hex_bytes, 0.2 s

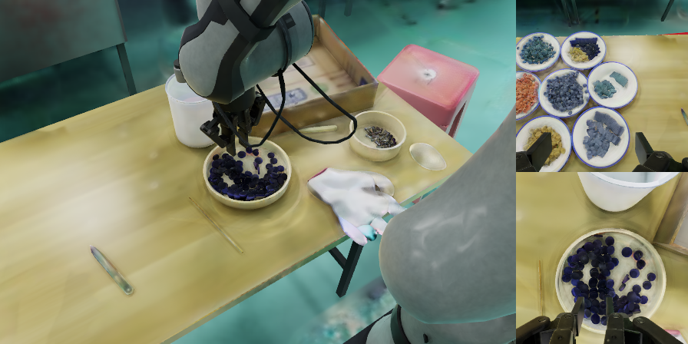R -36 591 566, 3 100 1, 73 -3 69, 27. L -516 298 136, -25 87 42, 85 -1 53, 88. Camera 702, 0 76 65, 100 -1 0

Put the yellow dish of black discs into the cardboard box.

7CB6F486B7EB80170CB08800800800800800800000
